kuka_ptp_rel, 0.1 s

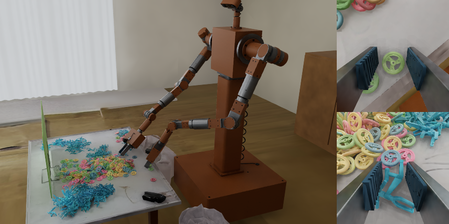R joints 137 -104 -76 -12 -25 10 12, 692 -78 20, 74 17 -65, 10 -98 -14, 28. L joints -112 -91 143 -63 -12 48 -12, 578 102 16, 39 -30 -87, -61 -79 0, 37. Camera 1023 1679 930, -32 -88 -34, -94 34 0

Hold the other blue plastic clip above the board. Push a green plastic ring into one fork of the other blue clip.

L: PTP_REL {A1 -0.04, A2 -0.01, A3 0.00, A4 0.03, A5 -0.05, A6 0.01, A7 0.02}
